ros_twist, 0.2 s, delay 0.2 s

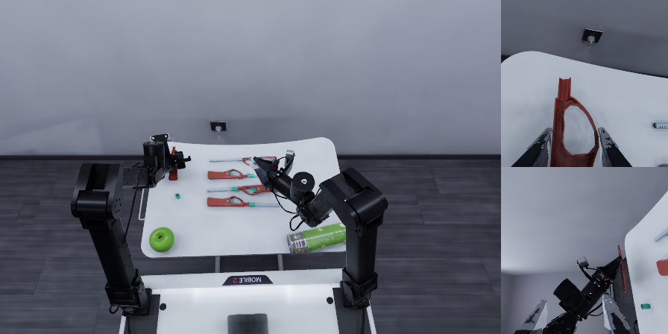R 381 -40 186, 70 72 -3, -5 0 -100, 46. L 488 252 66, 71 -12 -70, 1 -98 18, 36. Camera -96 -13 996, 50 -1 -87, -4 -100 -1

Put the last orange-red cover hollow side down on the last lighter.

right_twist: {linear: {x: 0.004, y: 0.002, z: 0.000}, angular: {x: 0.00, y: 0.00, z: 0.00}}
right_gripper: {position: 0.046}
left_twist: {linear: {x: -0.009, y: -0.120, z: 0.054}, angular: {x: -0.68, y: 0.05, z: 0.03}}
left_gripper: {position: 0.025}
